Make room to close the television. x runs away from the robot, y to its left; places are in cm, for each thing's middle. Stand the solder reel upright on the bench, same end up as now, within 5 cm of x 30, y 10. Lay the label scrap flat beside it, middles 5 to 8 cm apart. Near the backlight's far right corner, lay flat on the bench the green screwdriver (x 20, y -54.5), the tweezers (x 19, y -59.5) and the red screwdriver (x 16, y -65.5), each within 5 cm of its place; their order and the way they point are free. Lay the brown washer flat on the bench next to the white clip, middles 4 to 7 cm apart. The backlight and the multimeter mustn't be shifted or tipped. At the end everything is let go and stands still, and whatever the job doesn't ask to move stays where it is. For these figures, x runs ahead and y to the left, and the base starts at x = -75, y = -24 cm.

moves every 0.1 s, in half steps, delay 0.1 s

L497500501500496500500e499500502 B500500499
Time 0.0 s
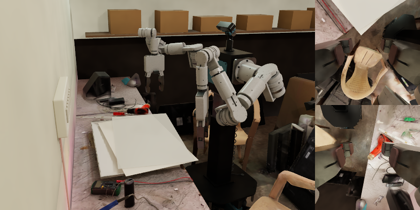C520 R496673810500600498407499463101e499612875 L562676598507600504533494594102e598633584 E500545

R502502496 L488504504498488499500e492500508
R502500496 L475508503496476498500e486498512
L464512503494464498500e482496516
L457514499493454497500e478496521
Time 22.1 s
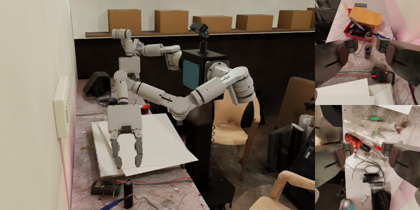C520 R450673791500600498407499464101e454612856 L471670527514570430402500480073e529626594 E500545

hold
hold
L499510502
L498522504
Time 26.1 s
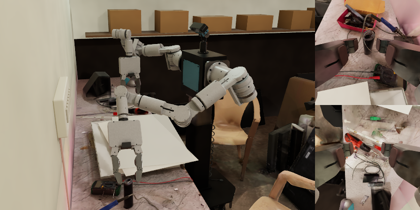C520 R450673791500600498407499464101e454612856 L471690528514571431402500480073e533638595 E500545

hold
hold
hold
hold
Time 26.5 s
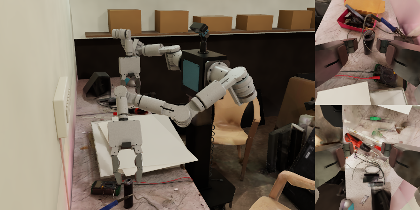C520 R450673791500600498407499464101e454612856 L471690528514571431402500480073e533638595 E500545

hold
hold
hold
hold
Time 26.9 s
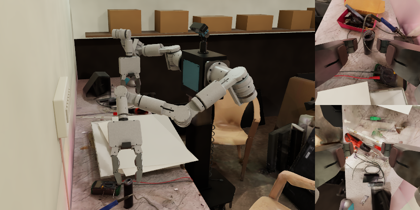C520 R450673791500600498407499464101e454612856 L471690528514571431402500480074e533638595 E500545

hold
hold
hold
hold
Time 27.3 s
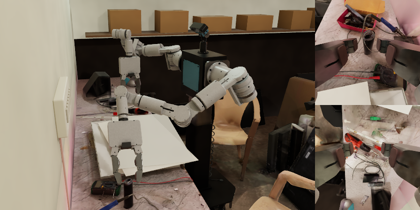C520 R450673791500600498407499464101e454612856 L471690528514571431402500480073e533638595 E500545

hold
hold
hold
hold
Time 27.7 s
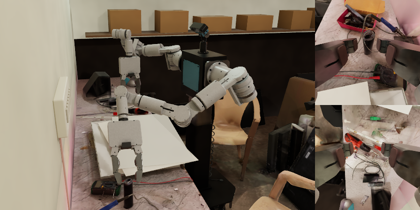C520 R450673791500600498407499464101e454612856 L471690528514571431402500480072e533638595 E500545

hold
L500500500500500500484
L501500498500500500484
L500500500500500500484
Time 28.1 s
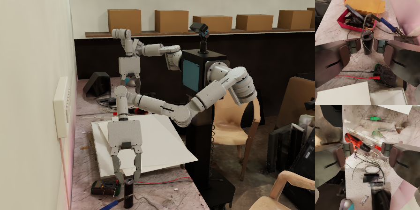C520 R450673791500600498407499464101e454612856 L471690528514571431402500480053e533638595 E500545

L500500500500500500484
hold
L500500500500500500491
hold
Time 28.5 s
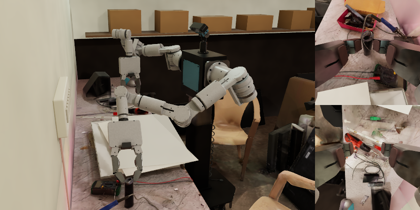C520 R450673791500600498407499464101e454612856 L471690528514571431402500480033e533638595 E500545

L500500500500500500505
hold
L500500500500500500505
hold
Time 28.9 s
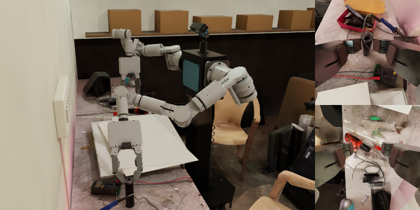C520 R450673791500600498407499464101e454612856 L471690528514571431402500480030e533638595 E500545

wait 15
L500486500
L500474500
L501470498
L500470500
L498482499
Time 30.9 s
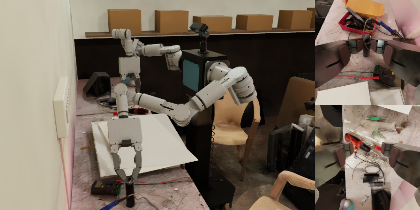C520 R450673791500600498407499464101e454612856 L471686527514571431402500480028e532636594 E500545

L498482499
L500474500500500500505
L500470500
L500470500
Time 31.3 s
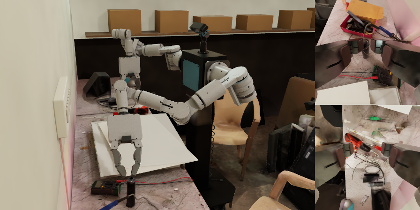C520 R450673791500600498407499464101e454612856 L471682527514570430402500480032e531634594 E500545

L500470500
L500470500
L498474499
L498472499
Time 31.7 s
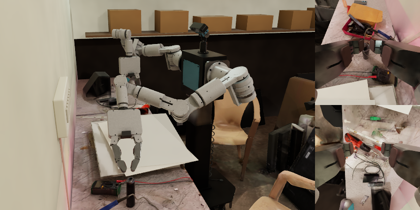C520 R450673791500600498407499464101e454612856 L471676527514570430402500480029e530630594 E500545

L500470500500500500506
L500470500
L500482500
L500494500500500500505
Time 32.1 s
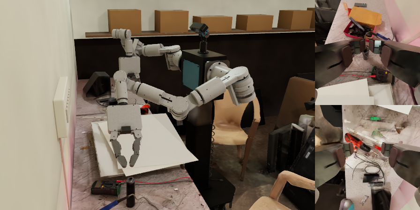C520 R450673791500600498407499464101e454612856 L471669527514570430402500480026e529626594 E500545

L500498500500500500505
hold
hold
L500500500500500500506
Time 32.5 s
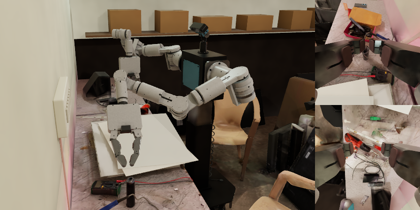C520 R450673791500600498407499464101e454612856 L471669527514570430402500480024e529626594 E500545

hold
hold
L500500500500500500506
hold
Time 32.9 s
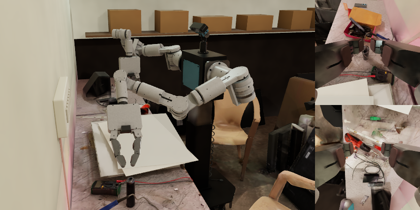C520 R450673791500600498407499464101e454612856 L471669527514570430402500480032e529626594 E500545

hold
hold
hold
hold
